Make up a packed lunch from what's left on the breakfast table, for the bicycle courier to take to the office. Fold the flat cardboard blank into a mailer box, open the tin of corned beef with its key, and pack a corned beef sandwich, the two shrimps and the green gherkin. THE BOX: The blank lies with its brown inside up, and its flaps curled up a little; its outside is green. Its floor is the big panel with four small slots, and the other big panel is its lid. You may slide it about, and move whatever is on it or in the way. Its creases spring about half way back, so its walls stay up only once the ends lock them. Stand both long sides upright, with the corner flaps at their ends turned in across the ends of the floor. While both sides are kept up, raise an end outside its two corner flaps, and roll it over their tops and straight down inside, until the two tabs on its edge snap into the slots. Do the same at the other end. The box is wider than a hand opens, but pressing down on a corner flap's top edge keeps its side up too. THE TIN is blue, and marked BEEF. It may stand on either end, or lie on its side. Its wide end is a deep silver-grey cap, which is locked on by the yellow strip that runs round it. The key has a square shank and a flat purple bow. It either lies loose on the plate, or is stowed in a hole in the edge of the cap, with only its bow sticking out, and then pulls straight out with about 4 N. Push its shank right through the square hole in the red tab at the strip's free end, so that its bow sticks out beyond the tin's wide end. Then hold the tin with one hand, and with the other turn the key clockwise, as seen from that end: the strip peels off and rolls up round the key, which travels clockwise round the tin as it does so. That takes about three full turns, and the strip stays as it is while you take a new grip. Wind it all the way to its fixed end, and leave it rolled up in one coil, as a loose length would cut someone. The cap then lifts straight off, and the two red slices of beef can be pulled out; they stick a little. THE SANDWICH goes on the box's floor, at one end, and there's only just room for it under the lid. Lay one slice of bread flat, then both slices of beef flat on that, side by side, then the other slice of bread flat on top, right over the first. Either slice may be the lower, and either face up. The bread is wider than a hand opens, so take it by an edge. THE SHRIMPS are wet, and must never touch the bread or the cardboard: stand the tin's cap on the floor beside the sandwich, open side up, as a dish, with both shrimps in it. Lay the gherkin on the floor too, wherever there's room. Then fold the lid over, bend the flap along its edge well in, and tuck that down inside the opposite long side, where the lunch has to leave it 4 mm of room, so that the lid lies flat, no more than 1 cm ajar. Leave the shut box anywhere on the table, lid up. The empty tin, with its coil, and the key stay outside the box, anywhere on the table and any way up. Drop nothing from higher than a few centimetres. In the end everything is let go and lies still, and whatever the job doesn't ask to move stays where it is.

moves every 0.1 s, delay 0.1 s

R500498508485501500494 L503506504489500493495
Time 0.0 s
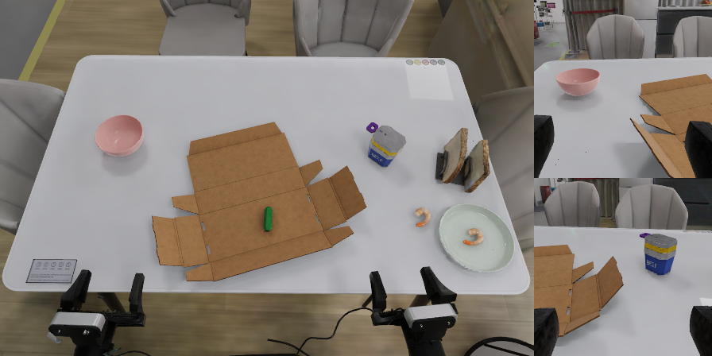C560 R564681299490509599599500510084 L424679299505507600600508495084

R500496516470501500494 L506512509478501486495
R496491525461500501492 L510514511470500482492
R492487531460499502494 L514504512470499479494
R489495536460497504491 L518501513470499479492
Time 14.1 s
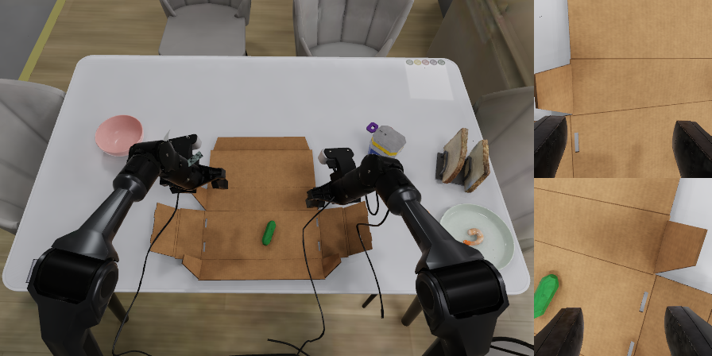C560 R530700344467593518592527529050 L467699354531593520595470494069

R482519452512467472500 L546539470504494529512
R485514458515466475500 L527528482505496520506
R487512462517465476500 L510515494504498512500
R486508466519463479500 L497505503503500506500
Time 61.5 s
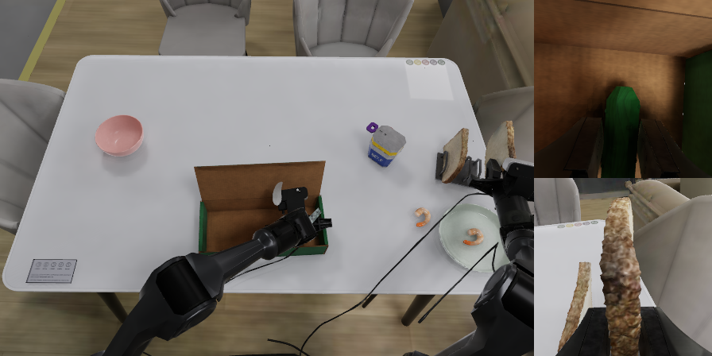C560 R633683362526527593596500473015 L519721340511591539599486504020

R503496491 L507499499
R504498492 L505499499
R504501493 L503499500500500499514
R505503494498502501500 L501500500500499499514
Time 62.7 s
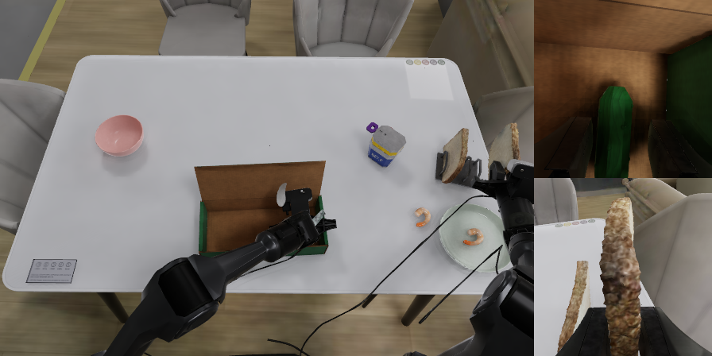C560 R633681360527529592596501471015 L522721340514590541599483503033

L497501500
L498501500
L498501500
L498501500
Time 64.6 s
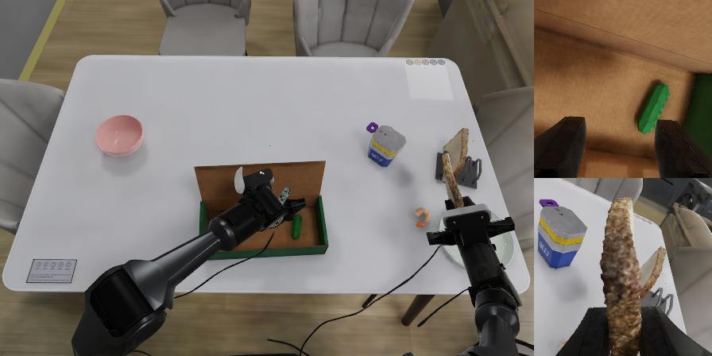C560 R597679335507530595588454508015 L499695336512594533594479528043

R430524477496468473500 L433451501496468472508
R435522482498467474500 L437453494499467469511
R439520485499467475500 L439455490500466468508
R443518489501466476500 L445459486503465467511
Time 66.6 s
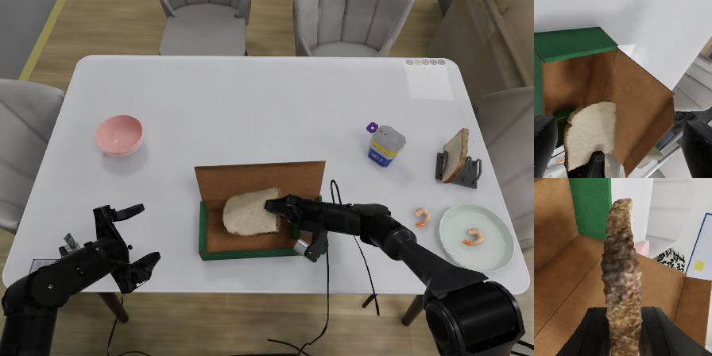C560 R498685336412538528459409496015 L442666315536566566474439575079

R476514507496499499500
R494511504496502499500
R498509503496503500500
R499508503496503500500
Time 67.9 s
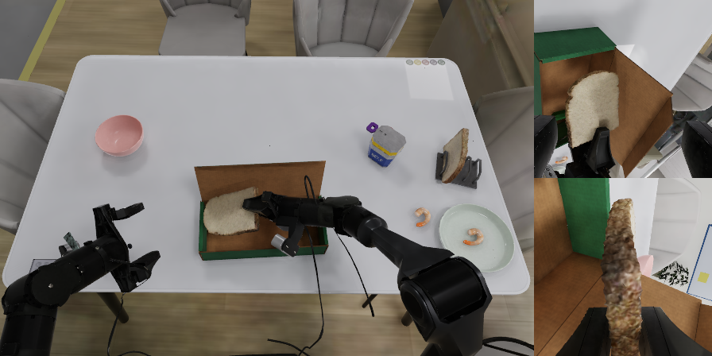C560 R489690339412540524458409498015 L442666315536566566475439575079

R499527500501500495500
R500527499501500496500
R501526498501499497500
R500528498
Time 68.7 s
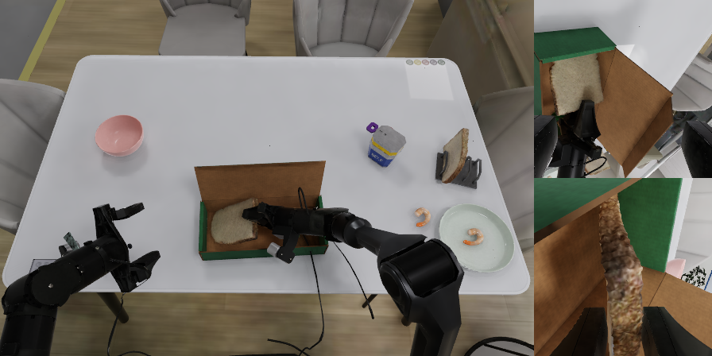C560 R488706340415547525451413499023 L442666315536566566475439575079

R504511495501498492500
R505514495502497488510
R507518495502497485508
R507515496502497484512
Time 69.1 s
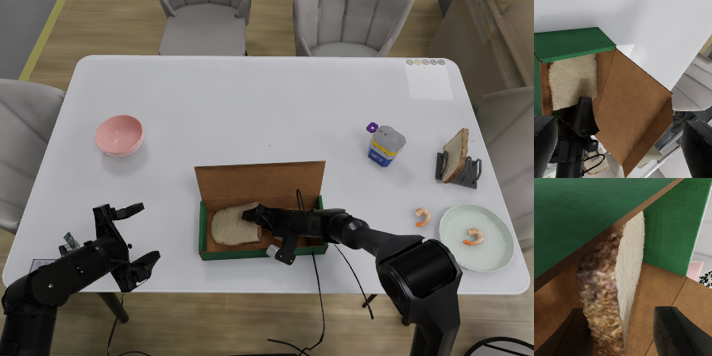C560 R490711340420555526443418499036 L442666315536566566475439575079

R507512497502497484509
R508506498502497485510
R509502499503498487507
R514499500503498490505
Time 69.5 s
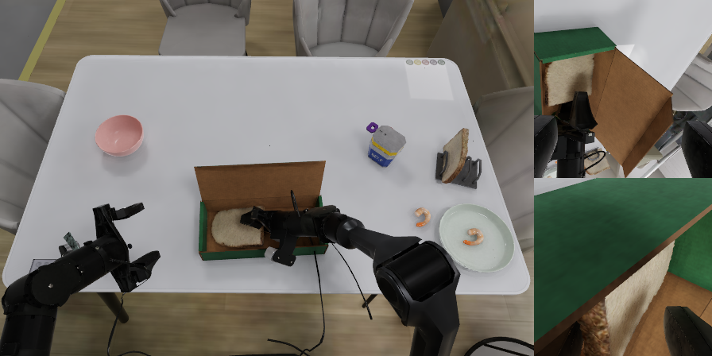C560 R490714339428565524433426499050 L442666315536566566475439575079

R517499501503499493500
R517499502504499495500
R515499502504499496500
R515500502503499496500
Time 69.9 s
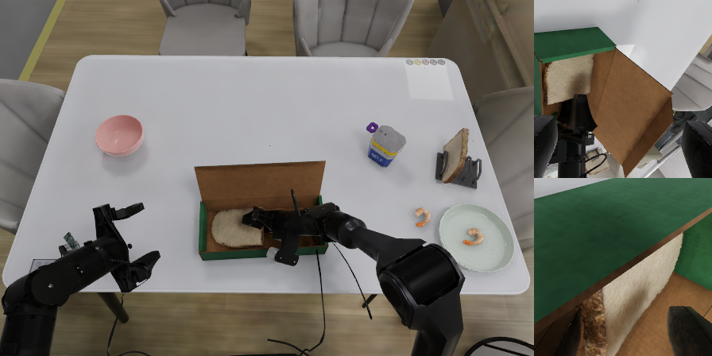C560 R492713339431568524430429498053 L442666315536566566475439575079

R515499501503499496500
R516499501503498497500
R517499500502498497500
R514499499502498497500
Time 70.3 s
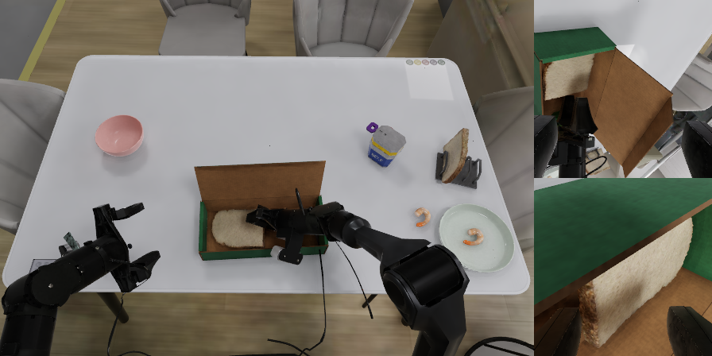C560 R495713340431568525429429498053 L442666315536566566475439575079

R511500498503498497500
R509501498502498497500
R508501498502498497500
R507500499502498497500
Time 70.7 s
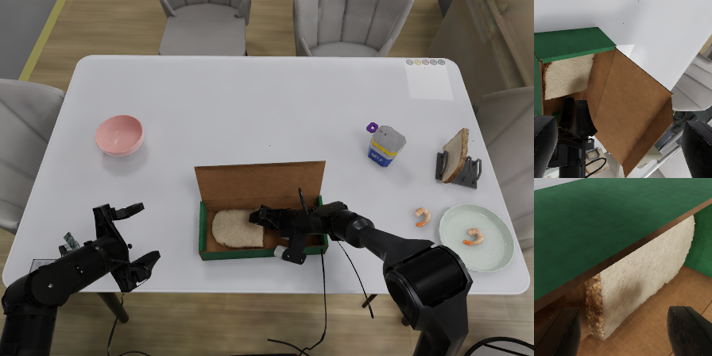C560 R496713339431568525429429498053 L442666315536566566475439575079

R507501499502498497500
R506501499502499497500
R504501499
R503501500
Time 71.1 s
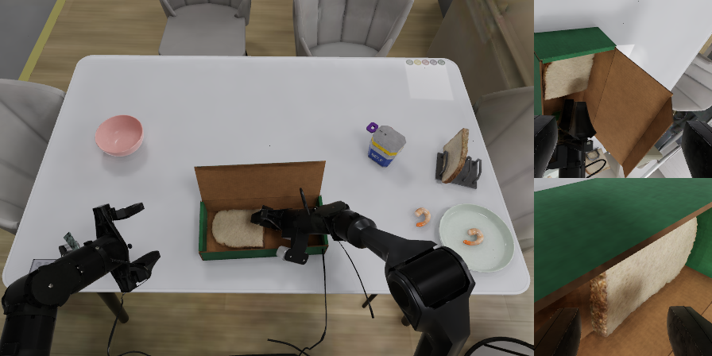C560 R497712339432569525428430496053 L442666315536566566475439575079

R502501501
R502501502
R501501501
hold
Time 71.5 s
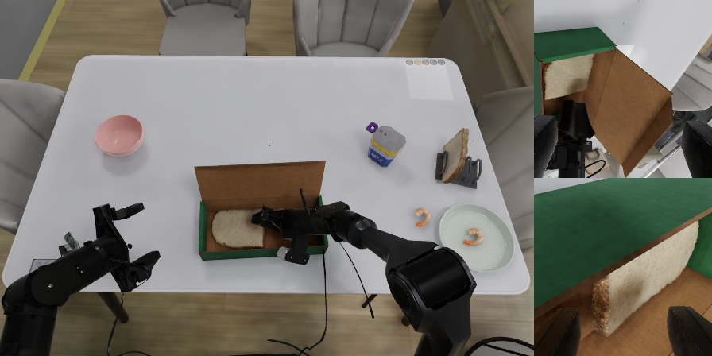C560 R498713339432569525428431495053 L442666315536566566475439575079

hold
hold
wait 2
R503480498499500508500
R507460496499499515500
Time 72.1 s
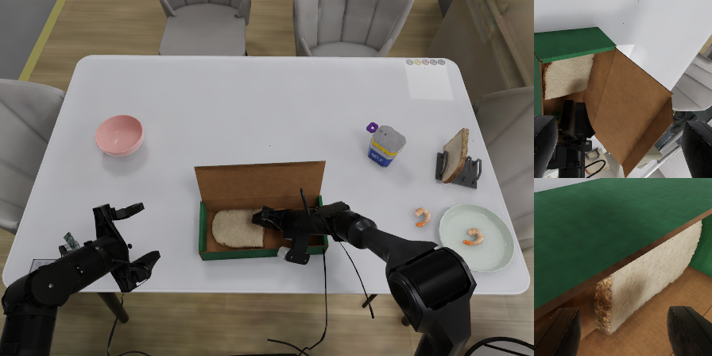C560 R498712339433569525428431495053 L442666315536566566475439575079

R512446494499500520500
R513441493498500523500
R529458496499514517500
R544474499499528511500
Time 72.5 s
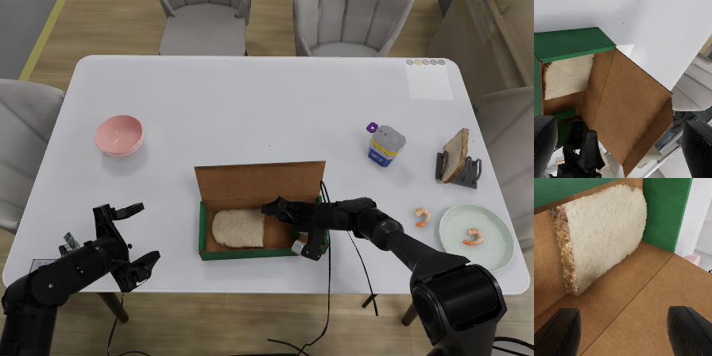C560 R504697338422556528441420496053 L442666315536566566475439575079

R557488504498538506506
R564494511498543503506
R567497515497544502506
R569498516496544501500
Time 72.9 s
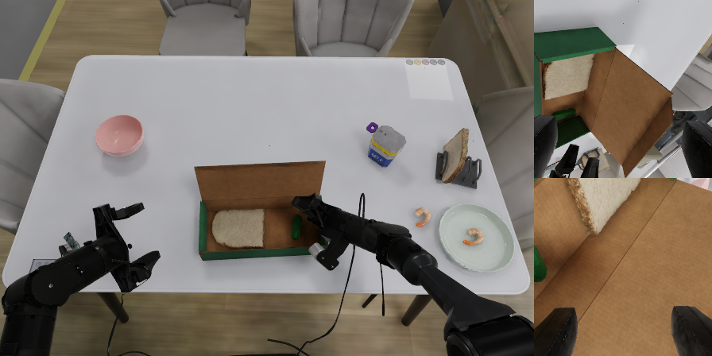C560 R522691338437552557447417518059 L442666315536566566475439575079

R568500518493543502505
R567501519490542503500
R563503521487540506500
R560501524485539508500
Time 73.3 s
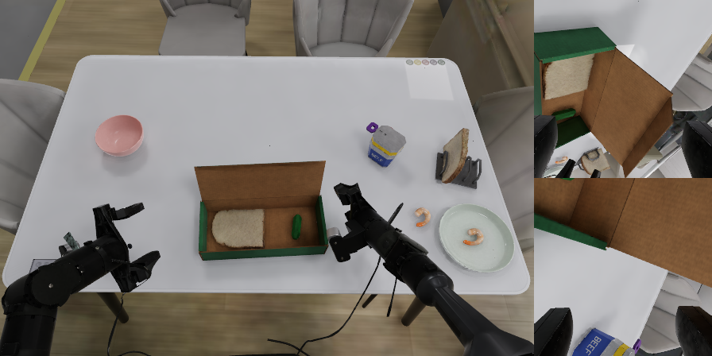C560 R545690343472558577464420548065 L442666315536566566475439575079

R550500524487534510506
R534503520488523511506
R534507522486522513500
R536507528485524518500
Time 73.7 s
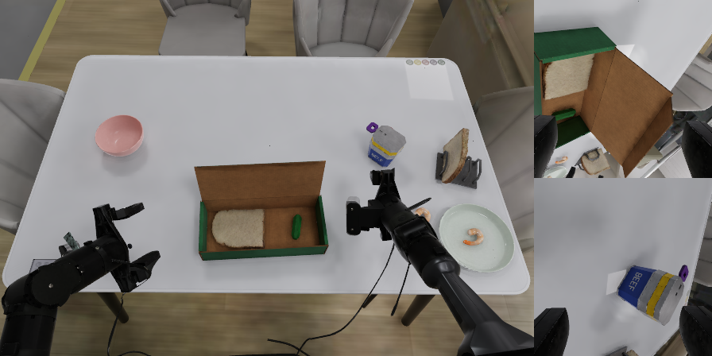C560 R562690348496568573495427568070 L442666315536566566475439575079

R542506533484527522500
R541506536485525527506
R539507538486523531506
R534508540489518535506
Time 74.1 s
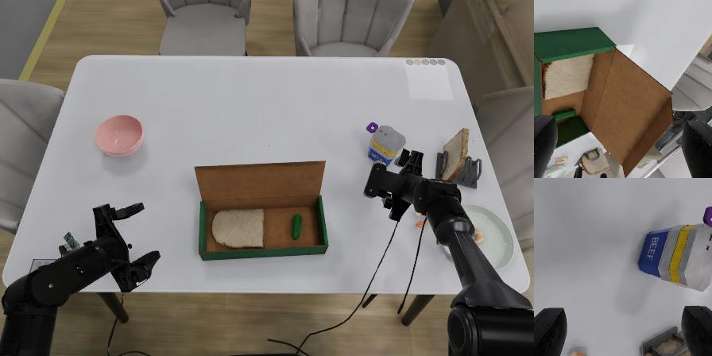C560 R574691358496581559535446576074 L442666315536566566475439575079

R531508541491514537500
R526508542496508540500
R521507542499504542500
R515505543505499543506
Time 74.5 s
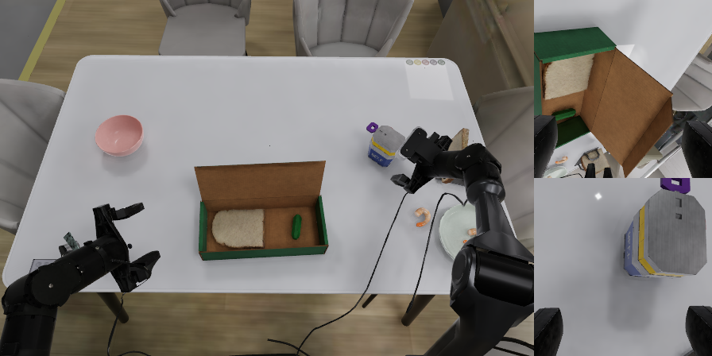C560 R586694371471580553564475572078 L442666315536566566475439575079

R510501543510496544506
R503496528509496531500
R496490513506496518500
R491485504504496509500
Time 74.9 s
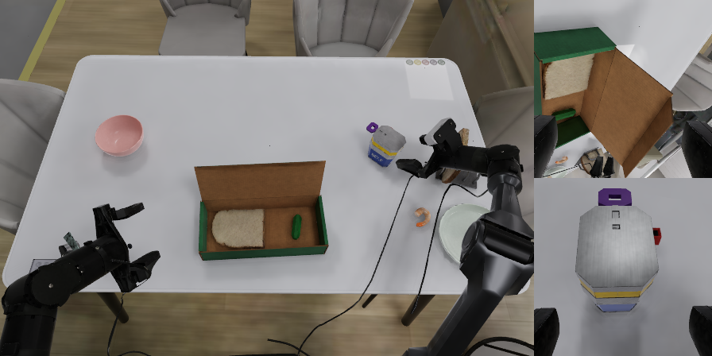C560 R592700384446562557571497571083 L442666315536566566475439575079

R490482501504497506500
R490484500503497506500
R490485500503498506500
R493487500502498505500
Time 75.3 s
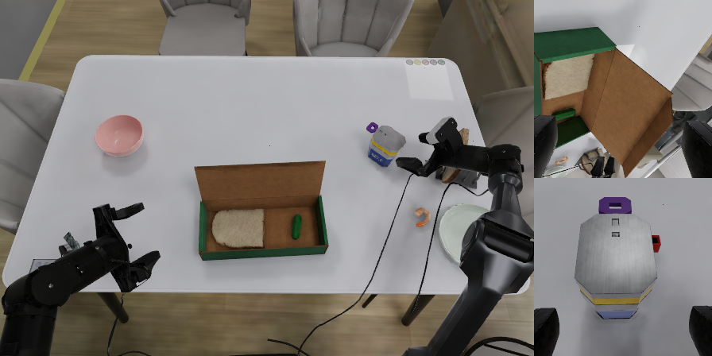C560 R591699384443559557570498572083 L442666315536566566475439575079

R496491500502499503500
R498493500
R500496500
R500498499
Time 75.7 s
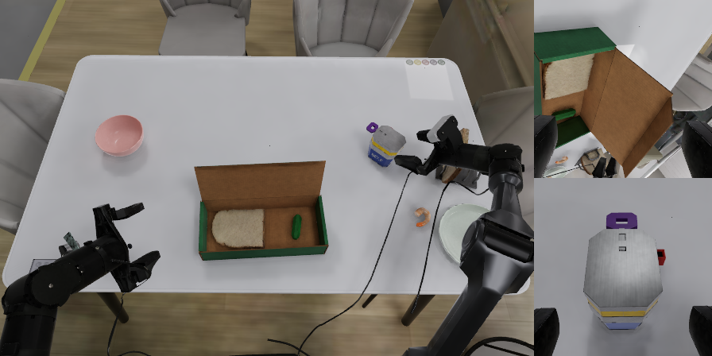C560 R590697384440556557569500573083 L442666315536566566475439575079

hold
hold
hold
hold
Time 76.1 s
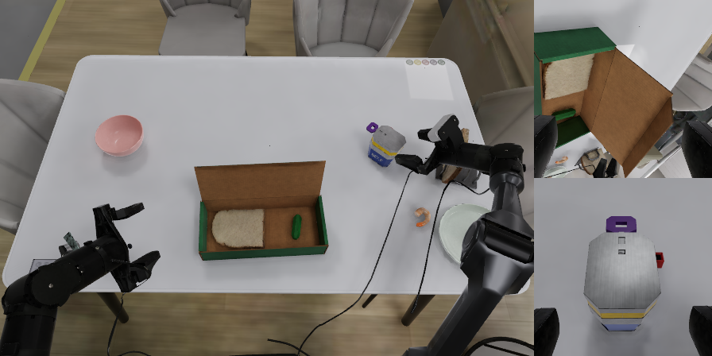C560 R590696384440555558569499573083 L442666315536566566475439575079

hold
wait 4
R493505508
R488510514
R485512518501500501500
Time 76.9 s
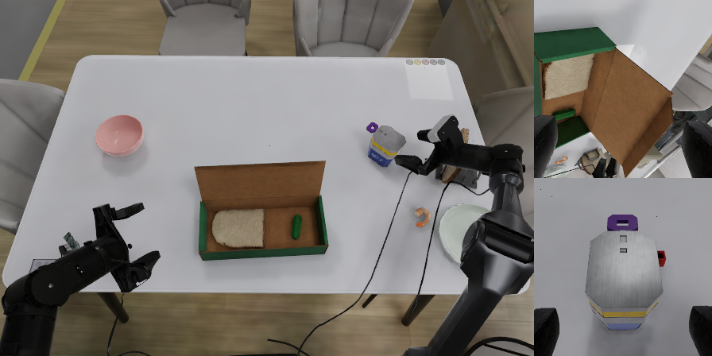C560 R590697385440555557569499573083 L442666315536566566475439575079

R485514518
R486513516
R490511514
R494508511
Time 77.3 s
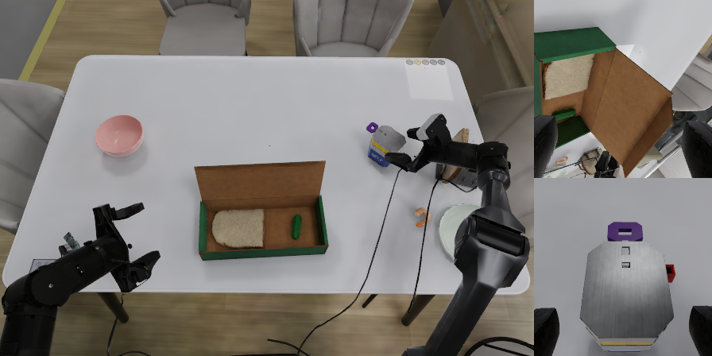C560 R585700389439554557568500573083 L442666315536566566475439575079

R495507509
R494506509
R493507510
R492507510
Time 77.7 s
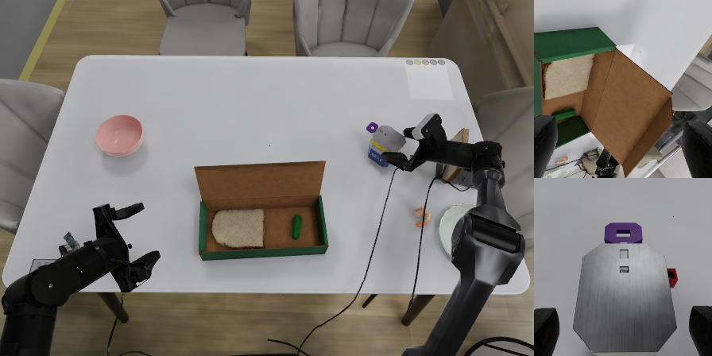C560 R583702390439554557568500573083 L442666315536566566475439575079

R492507510
R494505509
R496504507
R498502505
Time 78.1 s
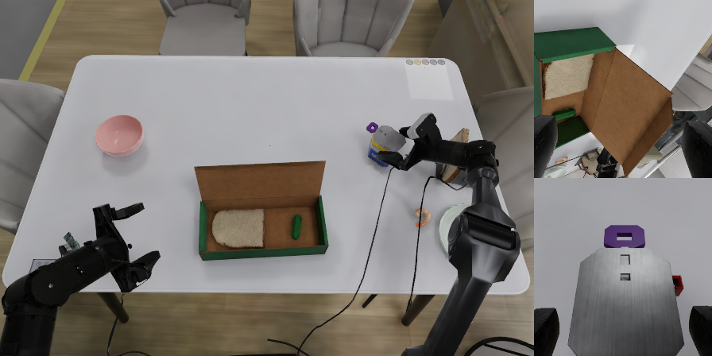C560 R582704392439554557568500573083 L442666315536566566475439575079

R498502505500501500493
R498502505500501500493
R498502504500501499486
R498501503500501499486
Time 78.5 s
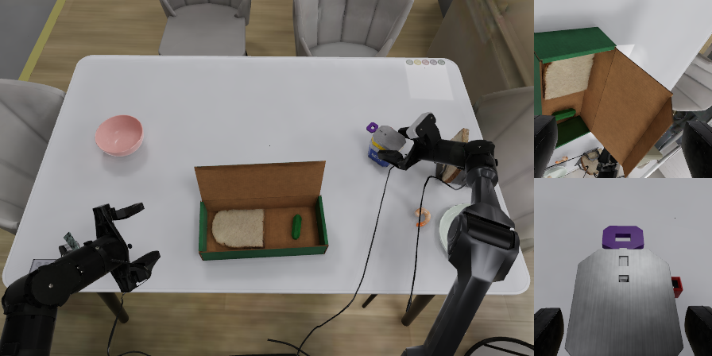C560 R582704392439554558568499573074 L442666315536566566475439575079

R499501502500501500486
R500501501499500500486
R501500500500500500486
R500500500500500500493
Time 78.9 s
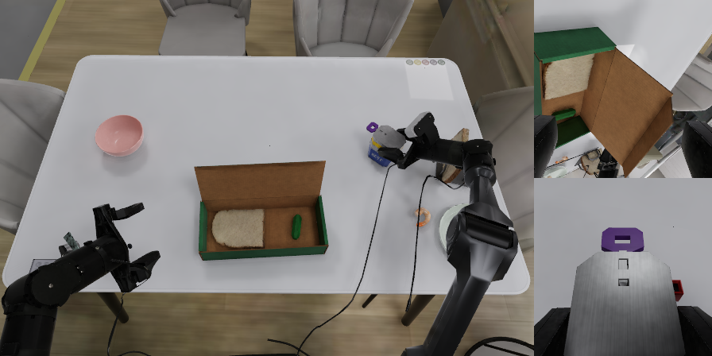C560 R581704393439554558569500573062 L442666315536566566475439575079

R500500499500500499493
R500500499500500500493
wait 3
R504483496
R507465493
